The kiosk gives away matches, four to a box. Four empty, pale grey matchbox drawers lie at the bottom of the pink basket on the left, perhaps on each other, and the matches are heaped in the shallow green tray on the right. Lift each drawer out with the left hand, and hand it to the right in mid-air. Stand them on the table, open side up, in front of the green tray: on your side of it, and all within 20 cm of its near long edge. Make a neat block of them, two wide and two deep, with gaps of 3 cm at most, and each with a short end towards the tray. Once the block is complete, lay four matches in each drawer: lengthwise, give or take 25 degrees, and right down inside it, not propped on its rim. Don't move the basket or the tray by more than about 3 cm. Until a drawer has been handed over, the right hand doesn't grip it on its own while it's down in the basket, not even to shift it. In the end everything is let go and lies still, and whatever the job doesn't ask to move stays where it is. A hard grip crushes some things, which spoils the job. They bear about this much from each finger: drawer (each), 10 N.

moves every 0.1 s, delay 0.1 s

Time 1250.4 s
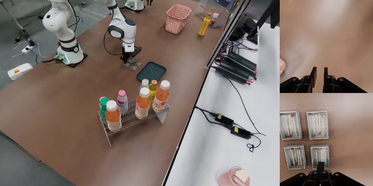C553 R485715486490599508443501418001e418558489 L531649596500600492401499487018e513548717

R500497501
R500497500
R500497500
R500497500
R500497500
R500497500
R499498500
R499498500
R498499500
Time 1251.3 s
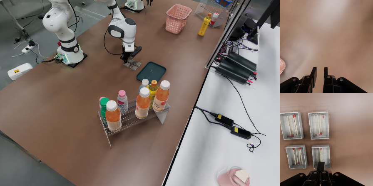C553 R485714487490599508444501417001e418558490 L531649596500600492401499487018e513548717

R498500500
R498500500
hold
hold
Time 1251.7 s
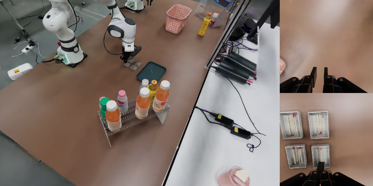C553 R485714487490599508444501417001e417558490 L531649596500600492401499487018e513548717

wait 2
R500500500500500501515
R500500500500500501515
R500500500500500501515
hold
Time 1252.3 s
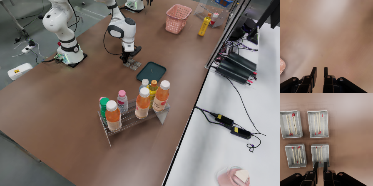C553 R484714487490599508444501417014e417558490 L531649596500600492401499487018e513548717

hold
hold
hold
R502500500
R502500500
R502500500
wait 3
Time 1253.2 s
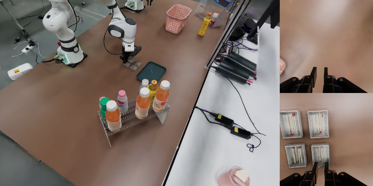C553 R485714487489599508444501417016e417557490 L531649596500600492401499487018e513548717

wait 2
R504484499499502500500
R508467498499503500500
R530466492497513499500
R551471486495522497500
R566485481494529497500
